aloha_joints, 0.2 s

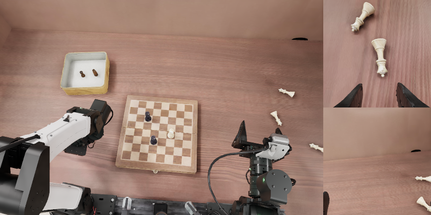R joints -8 0 1 -2 -3 3, 245 -281 188, 99 -12 -4, -12 -99 -7, 96. L joints -10 87 39 -54 -43 -105, 189 341 60, -5 70 -72, 100 5 -2, 36. Camera 2 -6 809, 42 3 -90, 7 -100 0
[-0.166, 1.523, 0.675, -0.937, -0.744, -1.839, 0.37, -0.145, 0.005, 0.013, -0.040, -0.050, 0.047, 1.00]

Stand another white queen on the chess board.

[-0.131, 1.549, 0.666, -0.889, -0.746, -1.825, 0.37, -0.145, 0.005, 0.013, -0.040, -0.050, 0.047, 1.00]
